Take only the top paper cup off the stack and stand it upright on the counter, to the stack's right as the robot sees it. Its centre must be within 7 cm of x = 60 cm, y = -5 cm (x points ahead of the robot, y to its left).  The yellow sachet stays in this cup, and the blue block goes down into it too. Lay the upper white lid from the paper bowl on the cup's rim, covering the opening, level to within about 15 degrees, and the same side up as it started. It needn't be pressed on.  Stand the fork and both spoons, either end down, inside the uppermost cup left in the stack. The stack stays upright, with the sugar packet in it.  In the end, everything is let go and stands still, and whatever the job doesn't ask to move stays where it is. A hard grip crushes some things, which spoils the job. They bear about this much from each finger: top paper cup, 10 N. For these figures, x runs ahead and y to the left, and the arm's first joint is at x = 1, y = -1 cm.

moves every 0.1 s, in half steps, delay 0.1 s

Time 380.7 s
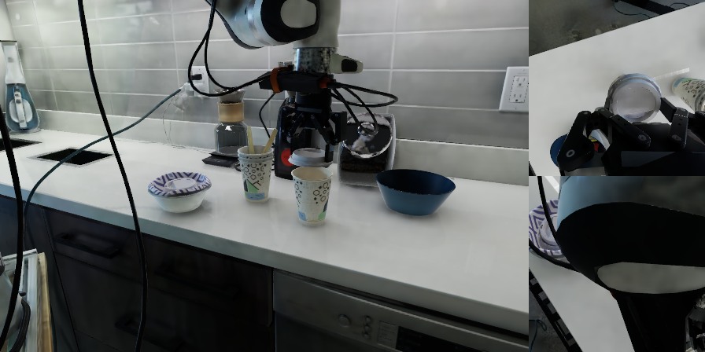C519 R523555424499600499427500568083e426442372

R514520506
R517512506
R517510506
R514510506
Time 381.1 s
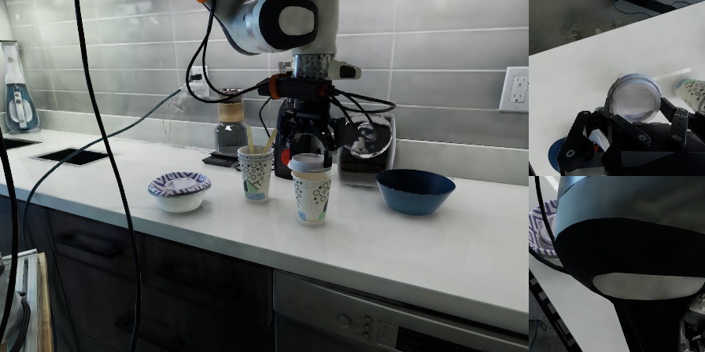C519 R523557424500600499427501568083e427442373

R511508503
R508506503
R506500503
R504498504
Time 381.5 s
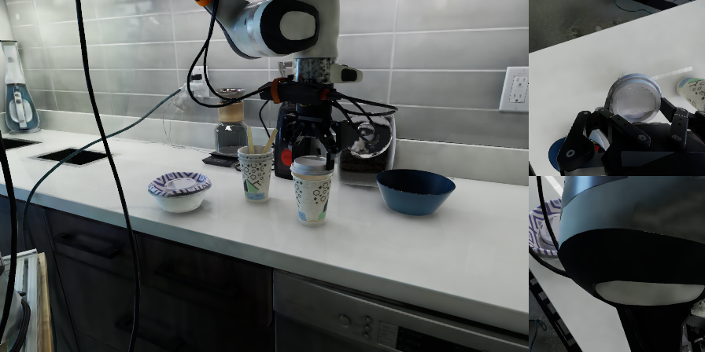C519 R524558424501600500427501568083e428443373

R503496506
R500496506
R499498504
hold
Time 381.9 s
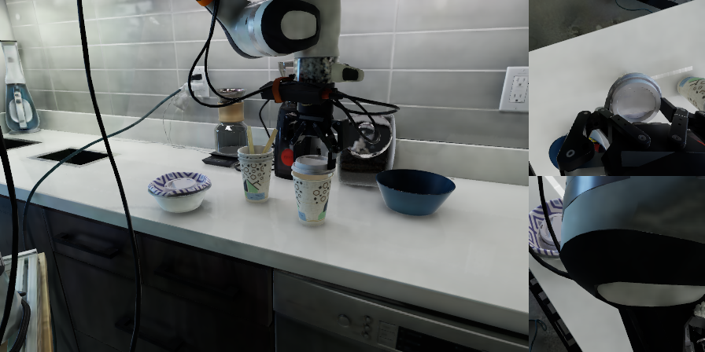C519 R525558424501600500426501568083e428443373

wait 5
R494504500
R492510497
R492510497
R492508497
R494504497
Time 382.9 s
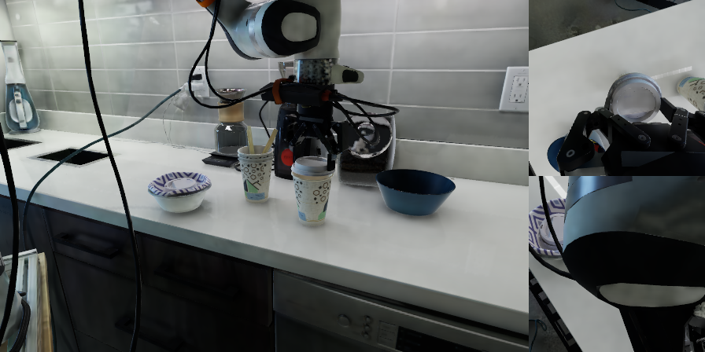C519 R524559425501600500426501568083e428443373

R494502497
R494500497499500499514
R494500497499500499505
R494500497499500499505
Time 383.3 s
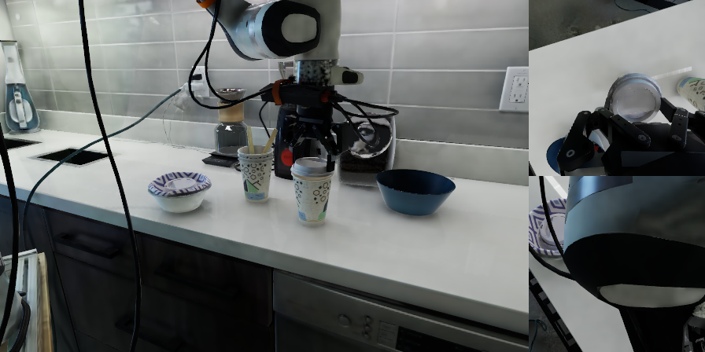C519 R524559425501600500426500568085e429443373

R497500497
hold
hold
R500496500
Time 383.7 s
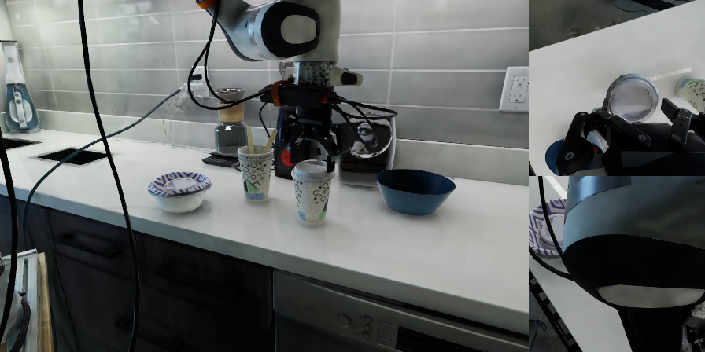C519 R524560424500600500426500568088e428443373

R500496500
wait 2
R500474500
R500450500
R492410480
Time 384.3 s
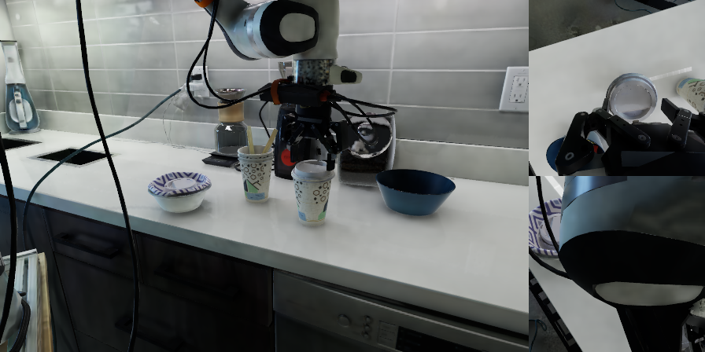C519 R524558425502600500426501567088e426442372

R479378462
R470388448
R467410439
R473452451
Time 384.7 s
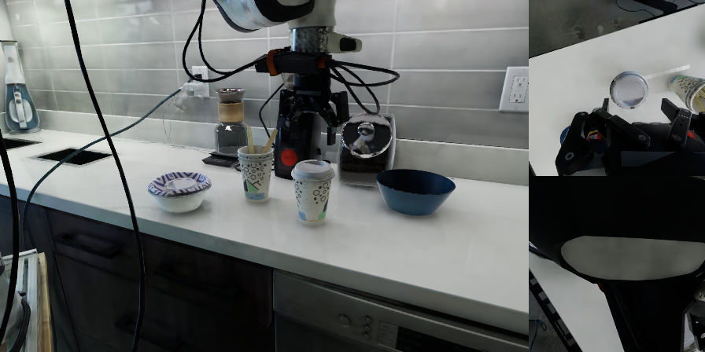C519 R522541421504600501427502568088e420438369

R479484465
R487502479497498506500
R492508486497498506500
R497506489497498506500
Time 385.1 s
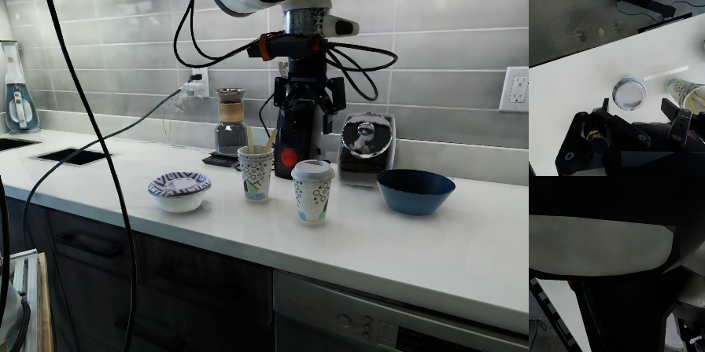C519 R520539418503600501427502569088e416436366

R499502490
R500500492
R503498494
R504498499
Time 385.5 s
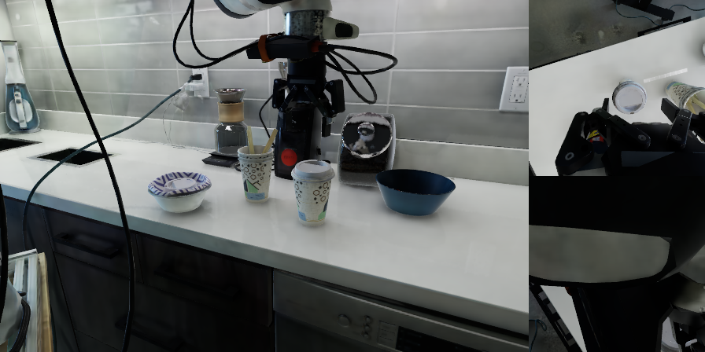C519 R519540417502600500427502568088e416436366

R506496500
R506498503
R506498503
R504502504
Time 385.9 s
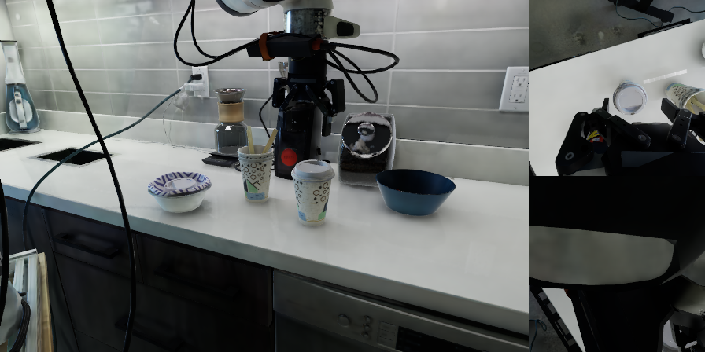C519 R519539416501600500427501568088e416436366

R504504504
R503504503
R503504503
hold
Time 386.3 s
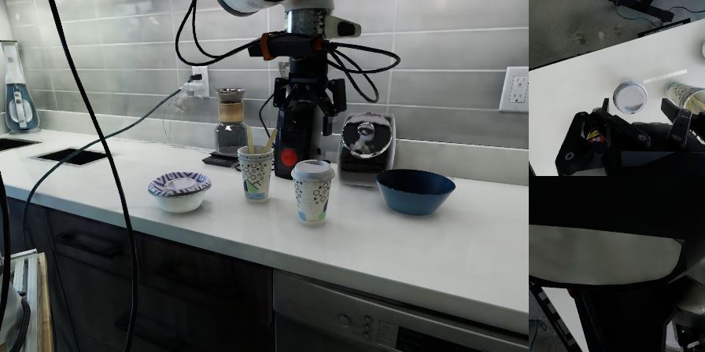C519 R520539416501600500427501568088e417436366

hold
hold
hold
hold
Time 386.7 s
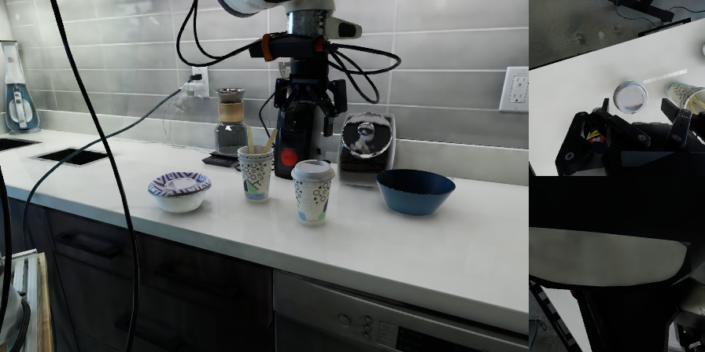C519 R520539417501600500427501568088e417436366

hold
hold
hold
hold
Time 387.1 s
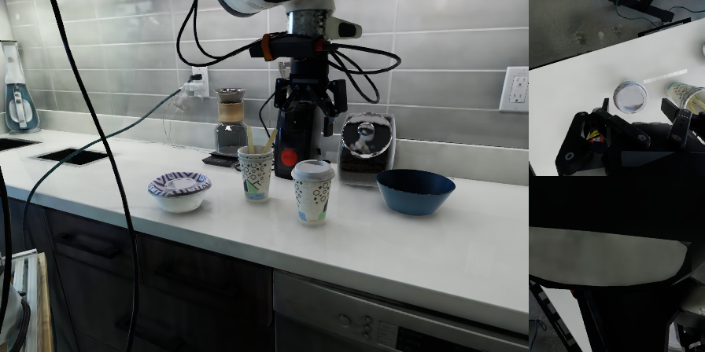C519 R520539417501600500427501568088e417436366

hold
hold
hold
hold
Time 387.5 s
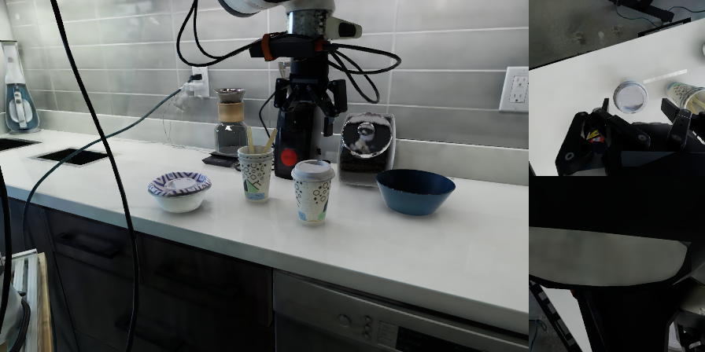C519 R520539417501600500427501568088e417436366

hold
hold
